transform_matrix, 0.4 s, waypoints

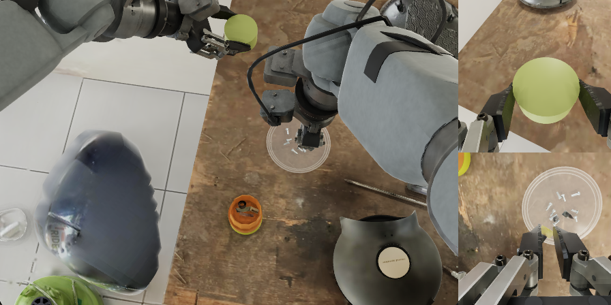R 541 -236 80, 1 1 -100, 100 -2 0, 15. L 708 -114 107, 31 -70 -64, -92 -40 0, 55. Camera 202 -161 960, 33 4 -94, 13 -99 0
right matrix: 0.020 1.000 0.005 0.541 1.000 -0.020 0.005 -0.236 0.005 0.005 -1.000 0.080; gripper: 0.015
left matrix: 0.258 -0.915 0.309 0.708 -0.587 -0.402 -0.703 -0.114 0.768 0.000 -0.641 0.107; gripper: 0.055

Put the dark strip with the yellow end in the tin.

right matrix: -0.266 0.964 0.001 0.473 0.964 0.266 -0.009 -0.185 -0.009 -0.001 -1.000 0.078; gripper: 0.009
left matrix: 0.258 -0.916 0.308 0.708 -0.587 -0.402 -0.703 -0.114 0.767 0.000 -0.642 0.107; gripper: 0.043
